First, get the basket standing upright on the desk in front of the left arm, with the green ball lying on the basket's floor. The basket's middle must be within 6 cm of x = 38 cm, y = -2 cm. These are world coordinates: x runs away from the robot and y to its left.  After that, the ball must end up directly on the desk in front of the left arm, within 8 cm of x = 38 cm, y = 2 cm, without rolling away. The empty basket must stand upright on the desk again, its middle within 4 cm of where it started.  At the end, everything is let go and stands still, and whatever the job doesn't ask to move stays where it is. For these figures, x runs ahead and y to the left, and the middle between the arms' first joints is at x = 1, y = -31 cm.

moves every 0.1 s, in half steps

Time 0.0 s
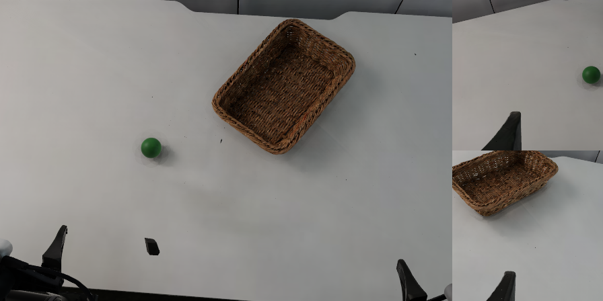C569 R573659273487552584599497517100 L430658286512550586597514478099

R501500510494498498500 L502500506492498497500
R504500522488498497500 L505502512485496491500
R503500542477496492494 L508502525473492484500
R505494558473494488494 L513500533466488479500
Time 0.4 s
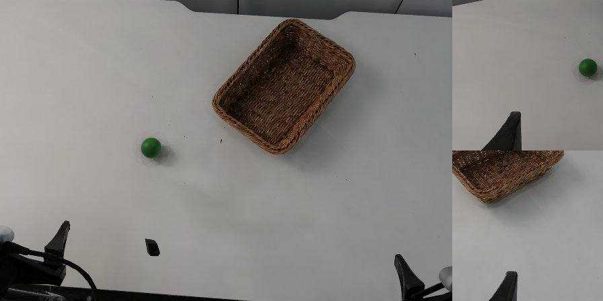C569 R573661276486562577598497519096 L430659288512558580598508480099

R500490572475490484493 L515500541462484479500
R496490581477490484495 L518500545462482479500
R487494585480488481494 L520500551462482479495
R479496590482486481500 L526502552462480477495
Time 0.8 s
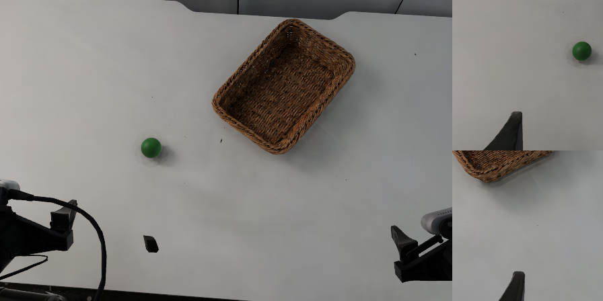C569 R571662287487575565596493527088 L433661295512574566599495488097

R483494566491490487500 L519500539475486484500
R479496566493492487495 L521502538477484486500
R471500570493488485495 L518506545477482490500
R471500566495490486500 L517504543479484490500
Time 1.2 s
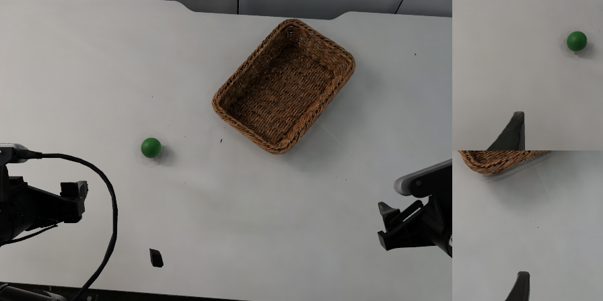C569 R567664297490581557593488534083 L435663300512583554599487499095

R465504569497488486495 L520508547479482492500
R459508571495488486500 L524510550477482492500
R457510570495486486500 L524512550477482490500
R451514570497486488500 L524516552479482492494
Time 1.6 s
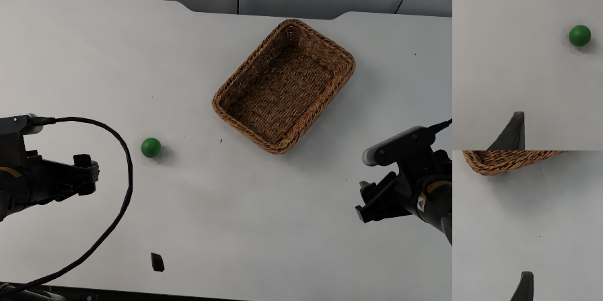C569 R561668307493586551589483541079 L438665307510590543598485509094

R445518569499484488500 L526518552479482494494
R439520571499484488500 L530522556479478492500
R458510553501490492500 L523514540487484493500
R456512550501490492493 L523518540488484495500
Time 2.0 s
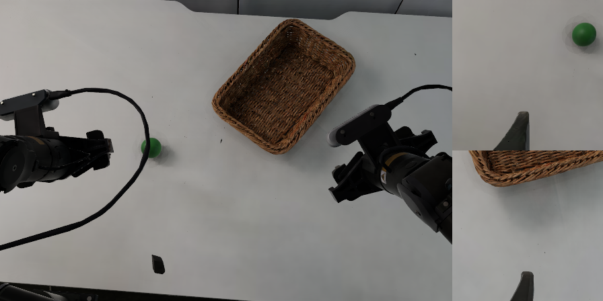C569 R554672315494588547585479549077 L441670314508594533597485521090

R448518550501488492493 L528522544486484495500
R436526557501484490500 L532528552482482495500
R449518546503488492500 L525522540488486497500
R449520542504488494500 L525526540488484497500
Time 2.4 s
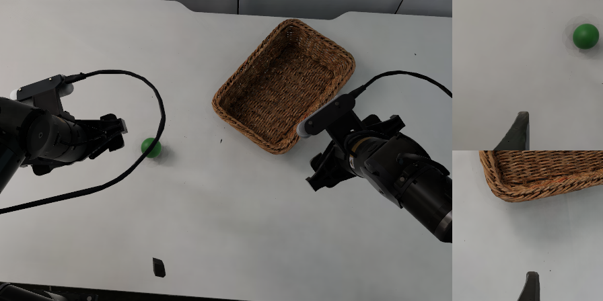C569 R546677321496589545580476555072 L445675319506597524594487530090

R443524545504486494500 L529534542486482497500
R432532550503484492500 L534542549482480497500
R445522538504488494500 L527530538488484499500
R445524534504488496493 L527534538488484499494
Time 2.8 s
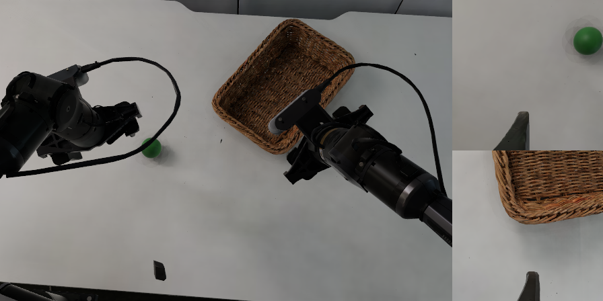C569 R537683327497590544575473561071 L448681325504599515591490540088

R439530535504486496493 L531542540488482499494
R427538540504484494500 L536552545484480499500
R442528531504488496500 L529540534490484501500
R444528528506488496500 L529544534490484501500
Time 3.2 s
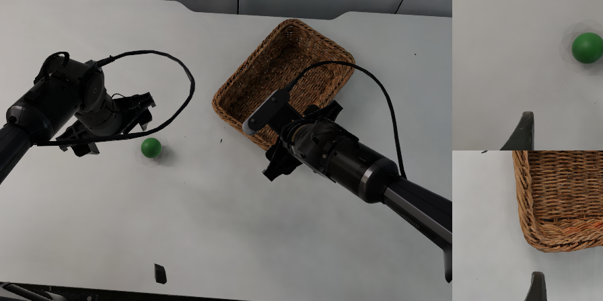C569 R529690330497590543569471566066 L452689330502600507587495548084

R438532527506486496500 L531552534488482501500
R428542530506484496500 L535564539486480503500
R442532523504488498500 L528548530490484501500
R448534524504490500494 L524552524494488500500
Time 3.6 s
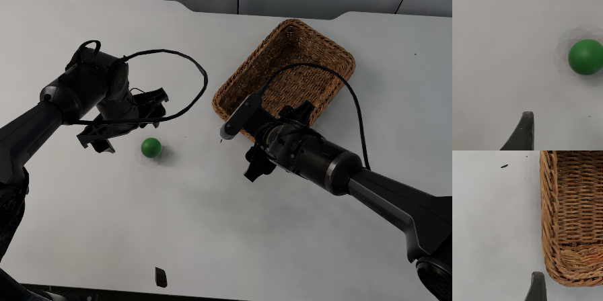C569 R520697333497590543563469571065 L456698335499600500583501556084

R454534524504490500494 L520556521496490500500
R454536524504490500500 L520560519496490500500
R458532521504490500500 L517554517498492500500
R465520519504492500500 L515540515500494500500
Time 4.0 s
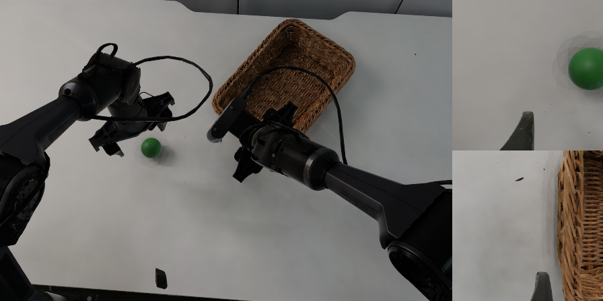C569 R515704335496590542560468574061 L457707336498600497580503559084

R473512518506496502500 L513532511
R481508518506498502500 L511526509
R485506517 L507524508
R487506515 L504524504
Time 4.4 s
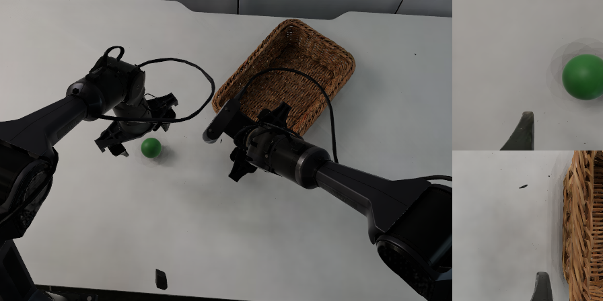C569 R513707337496590543559467574061 L459710338499600498580502560084

R487504515 L504524502
R487504515 L502526498
R487504515 L502526498
R489502515 L502522496
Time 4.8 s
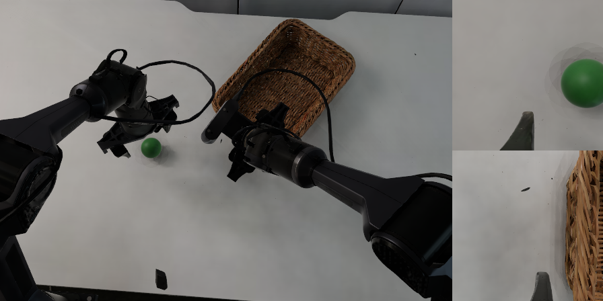C569 R512708337496590543559467574061 L459713338499600498580502560084

R491498513 L502516498
R493494513 L502510496
R493494513 L502508496
R493494511 L502508496
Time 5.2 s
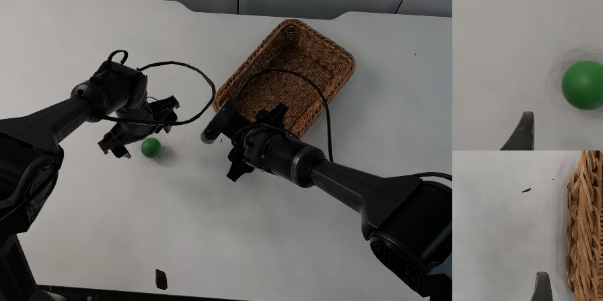C569 R512709338496590543559467574061 L459714338499600498580502560084

R493494511 L500508496
R495494508 L500506496
R496496506 L500504498
hold
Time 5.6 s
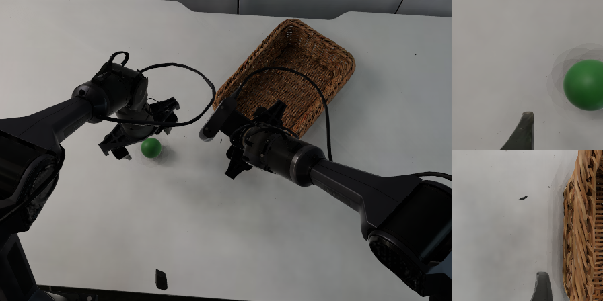C569 R511708339495589545559466574061 L459715338499600498579502561084

hold
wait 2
R499522510 L500522504
R496542522 L501544508
R492562531 L501562512
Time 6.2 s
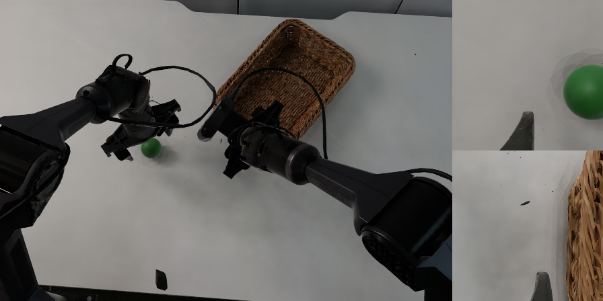C569 R510712340495589545558466574061 L459719338499600497580503561084

R495568537498504500500 L501570512
R495558533 L499560512
R496544526 L499548510
R497524516502500500465 L497526508500498500471
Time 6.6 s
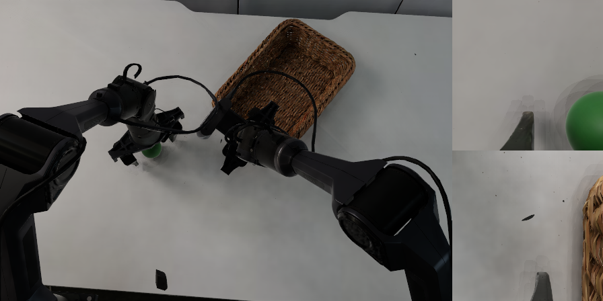C569 R509722345496590544559467573054 L460729339499600497580503560078

R501508508502500500465 L496512506500498500471
R500500504502500500478 L496502506500498500483
R500498502500500500495 L498498506
L499496508
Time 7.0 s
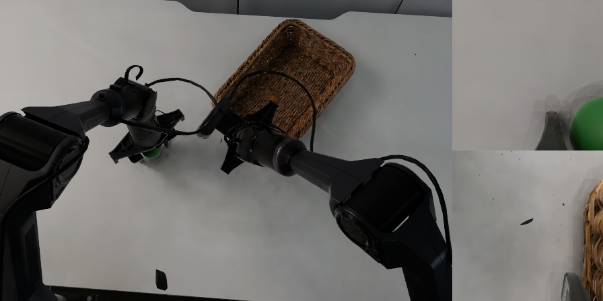C569 R509722346496589545559466573026 L460730339498600496580504560055

L499496508
L499496508
R502500500500500500475 L498496506502500500460
R502500500500500500475 L498498504500500500460
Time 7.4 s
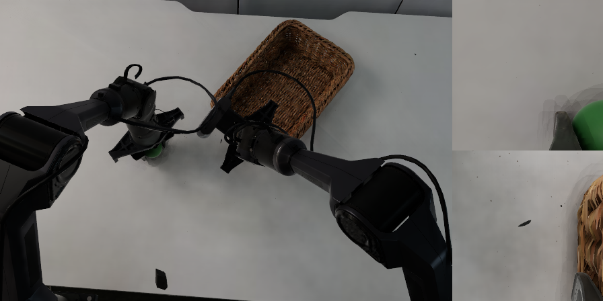C569 R509722346496589545559466573012 L460730340498600497579503561043

R502502498500500500488 L500498500500500500460
R500502498500500500489 L500498500500500500460
R500500498500500500489 L500500500500500500460
R500500498500500500489
R502494498 L500476500
R502488498 L500454500
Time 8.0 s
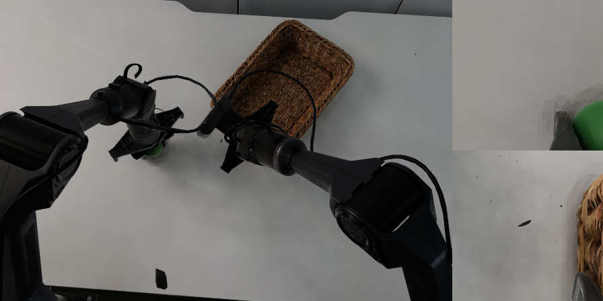C569 R509722346496589545559466573012 L460729340498600497579503561043

R502480498 L500428500
R502472498 L500410498
R502470498 L500412496
R502466500 L500416494
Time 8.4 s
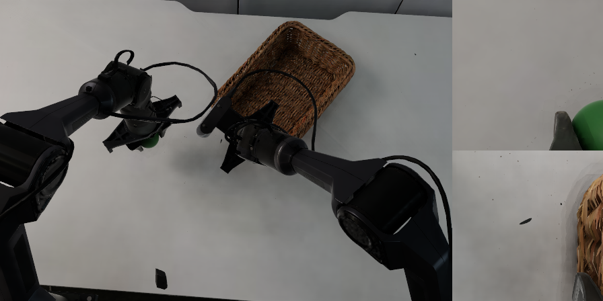C569 R509721345496590544560467573012 L459717341498600498579503561043

R502464504 L500424494
R502464504 L500432494
R500464506 L500442494
R500466506 L502454494
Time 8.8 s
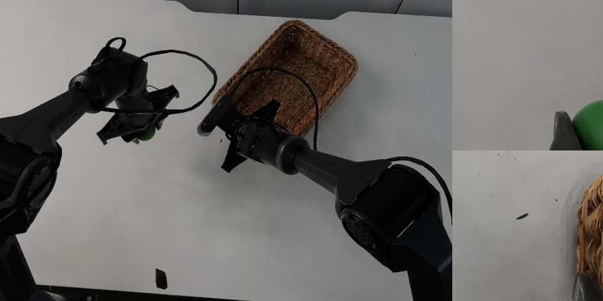C569 R510719345496590543560468573012 L459708341498600498579503561043

R499468508 L502462494
R499470508 L502466496
R499470508 L502468496
R497470508 L502470496
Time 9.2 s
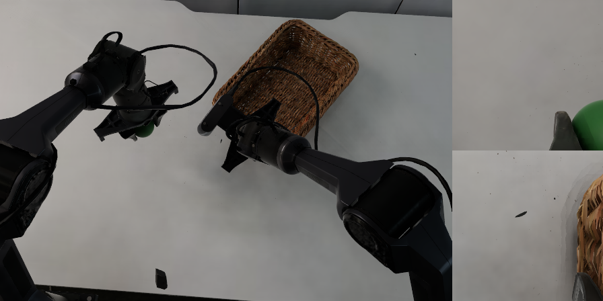C569 R510718345497590543560468573012 L459704341498600497579503561043

R497468508 L502470496
R497468508 L502470494
R497468510 L504472496
R497470510 L504478496
